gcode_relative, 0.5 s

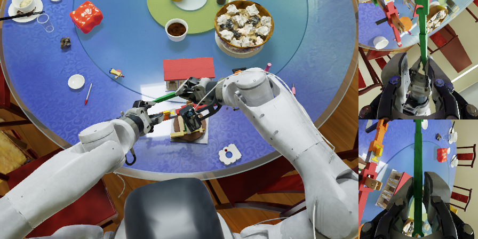R 446 -15 363, 27 77 -58, 47 42 78, 12. L 383 61 376, 66 -37 -65, 75 34 57, 26. Camera 58 -22 1139, 36 1 -93, 1 -100 -1

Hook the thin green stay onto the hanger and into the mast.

T1 G91 G1 X-30.9 Y14.7 Z-26.5 A-6.4 B-17.6 C9.2 S0.0
T2 G91 G1 X-9.9 Y9.8 Z-38.4 A-6.6 B16.4 C-8.4 S36.0
